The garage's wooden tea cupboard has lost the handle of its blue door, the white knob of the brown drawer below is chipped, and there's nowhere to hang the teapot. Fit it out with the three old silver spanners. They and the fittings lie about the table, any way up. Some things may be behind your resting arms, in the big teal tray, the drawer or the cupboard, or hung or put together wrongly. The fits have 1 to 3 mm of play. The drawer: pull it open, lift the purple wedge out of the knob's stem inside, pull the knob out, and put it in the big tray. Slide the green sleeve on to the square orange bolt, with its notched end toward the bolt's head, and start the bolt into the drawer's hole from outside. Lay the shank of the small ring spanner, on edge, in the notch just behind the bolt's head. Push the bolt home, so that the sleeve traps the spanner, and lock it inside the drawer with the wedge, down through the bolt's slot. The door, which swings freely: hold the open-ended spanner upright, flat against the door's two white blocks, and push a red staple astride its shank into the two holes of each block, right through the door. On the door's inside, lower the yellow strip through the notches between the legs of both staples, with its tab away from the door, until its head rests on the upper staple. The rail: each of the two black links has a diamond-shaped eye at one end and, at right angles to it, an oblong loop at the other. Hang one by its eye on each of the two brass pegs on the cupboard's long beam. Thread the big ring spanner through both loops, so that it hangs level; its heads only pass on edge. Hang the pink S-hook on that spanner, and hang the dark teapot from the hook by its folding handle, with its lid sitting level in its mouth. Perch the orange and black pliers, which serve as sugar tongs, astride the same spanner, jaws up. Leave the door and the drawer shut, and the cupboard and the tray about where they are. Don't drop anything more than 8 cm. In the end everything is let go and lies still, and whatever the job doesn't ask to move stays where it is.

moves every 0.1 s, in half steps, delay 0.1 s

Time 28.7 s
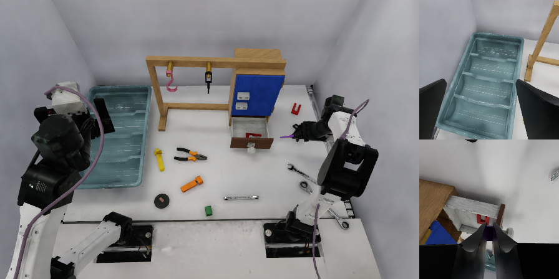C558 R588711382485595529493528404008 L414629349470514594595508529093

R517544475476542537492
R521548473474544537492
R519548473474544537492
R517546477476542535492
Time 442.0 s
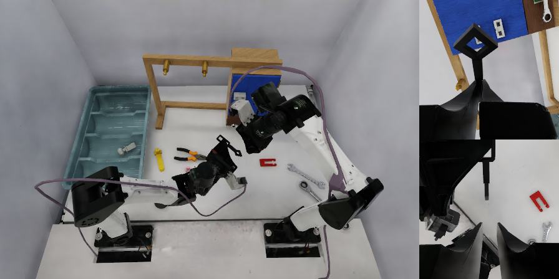C558 R531672346459589519560510580018 L514681358558513580473596504006

R502500490494494498500
R500500492494496498500
R500498494496496500500
R498498494
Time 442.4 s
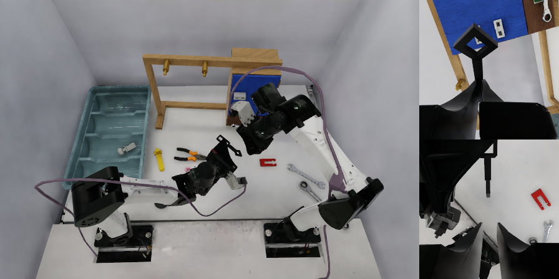C558 R531673345460590518559511580018 L514681358558513580473596504006

R498498494
R498498494
R498498494
R498498496
R498498496
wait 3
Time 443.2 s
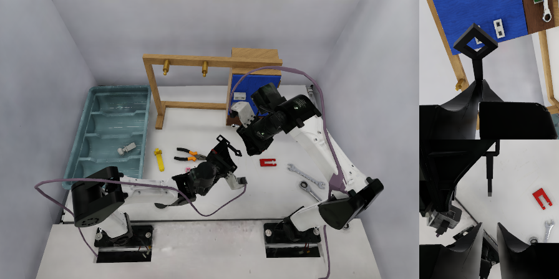C558 R531673344459590517559512580018 L514681358558513580473596504006

hold
hold
hold
hold
hold
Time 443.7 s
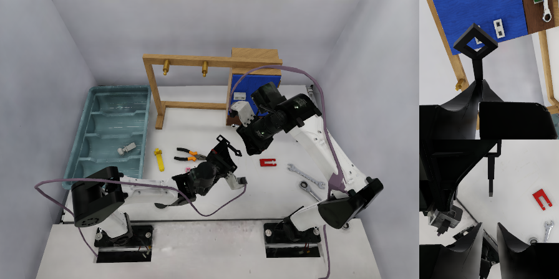C558 R531672344459590516558512581018 L514681358558513580473596504006

hold
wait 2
R523512517496508498500 L488498509498496490495
R544526534492516496500 L479494515493494480495
R564538547488524495500 L469492521491492472495
